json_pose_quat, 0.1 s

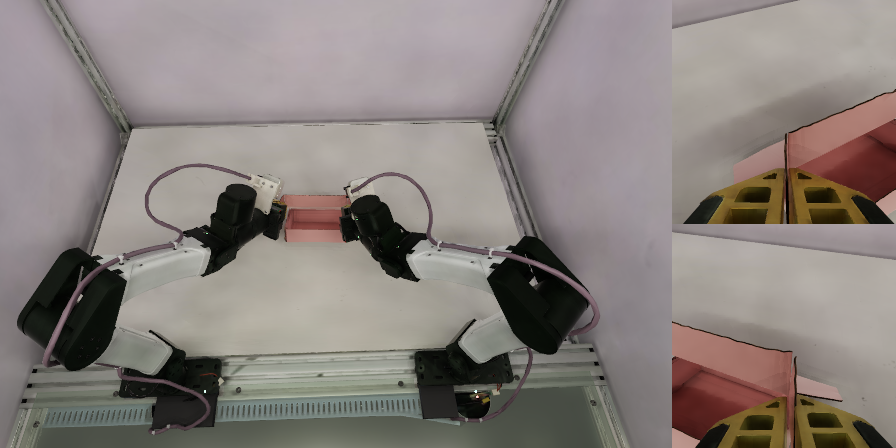R 335 -82 142, 83 28 -48, 31 -95 -3, 0. L 346 81 142, 73 -45 -51, -49 -87 6, 0. Camera -179 -23 900, 53 -3 -85, -4 -100 1
{"right": {"position": [0.335, -0.082, 0.142], "rotation": [0.091, -0.850, -0.127, -0.503], "gripper": 0.000}, "left": {"position": [0.346, 0.081, 0.142], "rotation": [0.151, 0.842, -0.209, 0.473], "gripper": 0.000}}

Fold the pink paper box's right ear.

{"right": {"position": [0.347, -0.075, 0.159], "rotation": [0.028, -0.846, -0.032, -0.531]}, "left": {"position": [0.360, 0.083, 0.161], "rotation": [0.073, 0.840, -0.107, 0.527]}}
